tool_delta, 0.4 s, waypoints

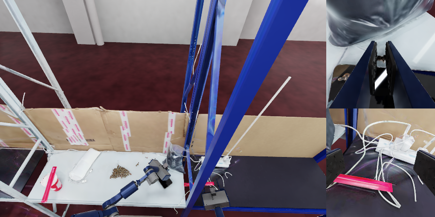R 349 1154 428, 2 37 93, 96 -27 9, 86. L 59 1234 549, 43 83 36, 65 -1 -76, 9. Camera 1281, 2 71 70, 100 -2 0

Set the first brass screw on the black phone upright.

R500500500500500500500 L435497460482511529496
